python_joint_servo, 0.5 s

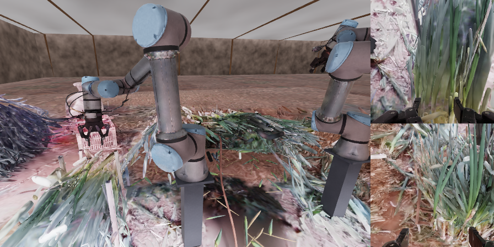R joints 46 -127 110 -95 -70 -42, 375 -501 563, 49 0 -87, -4 100 -2, 88. L joints 136 -84 117 -119 -82 40, 192 896 244, -13 4 -99, -12 99 6, 53. Camera -711 627 628, 93 -19 -32, -20 -98 0
right.servo_j([0.797, -2.217, 1.927, -1.653, -1.224, -0.736])
right.gripper.move(0.088)
left.servo_j([2.380, -1.463, 2.045, -2.084, -1.434, 0.693])
left.gripper.move(0.053)

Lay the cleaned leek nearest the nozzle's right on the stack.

left.servo_j([1.922, -1.648, 2.180, -2.000, -1.488, 0.249])
